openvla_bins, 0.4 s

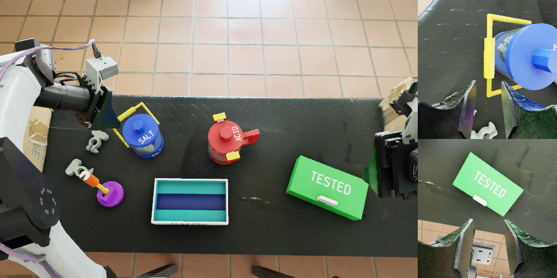R 301 59 480, -10 -16 98, 98 -18 7, 40. L -237 -50 674, 61 7 79, 63 56 -54, 32. Camera 702, 0 -38 -93

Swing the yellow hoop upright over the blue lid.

128 128 128 128 128 128 117 128 128 128 128 128 128 93
